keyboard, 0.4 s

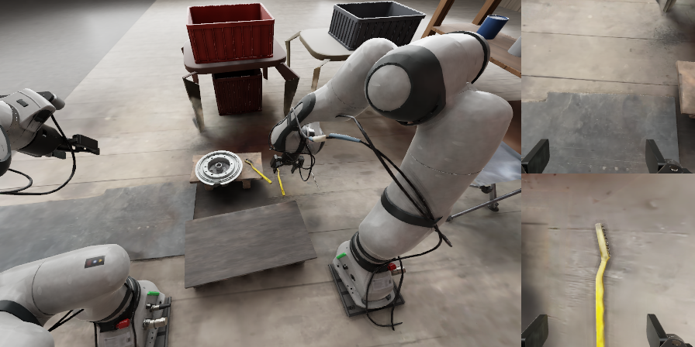R 108 759 622, -20 98 -3, 97 20 15, 89. L -522 426 418, -7 87 48, 99 -1 16, 89. Camera 821, 0 78 63, 100 0 0

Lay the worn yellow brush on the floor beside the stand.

R> a1 f3 s1
